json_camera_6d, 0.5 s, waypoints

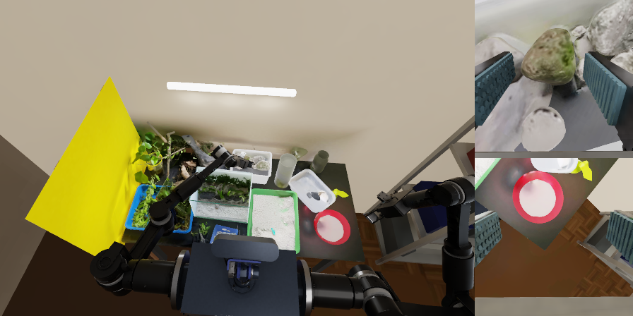R 528 197 956, 1 30 95, 80 -57 17, 84. L 40 14 1479, 21 -2 98, 91 38 -18, 60. Camera 1315, 1 -57 -82
{"right": {"position": [0.528, 0.197, 0.956], "rotation": [-0.598, -0.763, 0.245, 0.802, -0.573, 0.171], "gripper": 0.084}, "left": {"position": [0.040, 0.014, 1.479], "rotation": [0.369, -0.924, -0.101, 0.906, 0.382, -0.182], "gripper": 0.060}}

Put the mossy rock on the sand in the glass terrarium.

{"right": {"position": [0.528, 0.197, 0.956], "rotation": [-0.599, -0.762, 0.246, 0.801, -0.574, 0.172], "gripper": 0.084}, "left": {"position": [0.044, 0.018, 1.483], "rotation": [0.365, -0.925, -0.111, 0.906, 0.380, -0.189], "gripper": 0.056}}
